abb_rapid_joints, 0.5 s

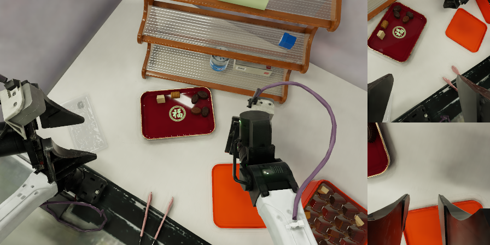R joints 38 98 70 -26 10 13, 345 -73 107, 57 20 -80, 34 -94 1, 38. L joints -2 35 69 -68 35 5, 135 213 319, 71 -56 -44, -50 -83 24, 86. Camera 150 -2 761, 23 14 -96, 51 -86 0
T_ROB_R: MoveAbsJ [38.3,98.2,69.8,-26.0,10.4,12.7], vmax, fine, tool0;
T_ROB_R: g_MoveTo 37.8;
T_ROB_L: MoveAbsJ [-1.8,35.1,69.0,-67.6,35.1,5.2], vmax, fine, tool0;
T_ROB_L: g_MoveTo 86.2;

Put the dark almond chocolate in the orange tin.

T_ROB_R: MoveAbsJ [46.2,111.6,84.6,-23.0,21.7,23.6], vmax, fine, tool0;
T_ROB_R: g_MoveTo 37.6;
